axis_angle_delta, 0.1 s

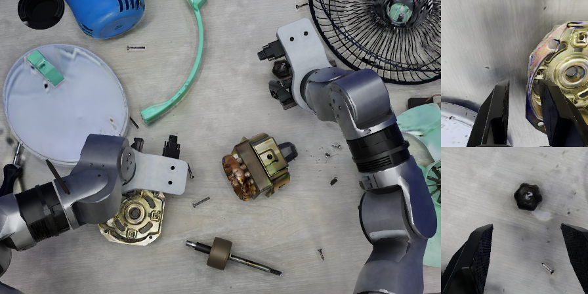R 376 -148 62, 42 15 -90, 31 -95 -1, 56. L 247 96 26, -3 -5 -100, -98 20 2, 23. Camera 134 -21 848, 19 -2 -98, -9 -100 0

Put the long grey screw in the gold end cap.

right position: 0.3 0.0 0.4; rotation: -0.10 -0.99 -0.10 0.6; gripper: 5.5
left position: 0.2 -0.1 3.0; rotation: -0.59 -0.54 0.59 1.1; gripper: 2.4
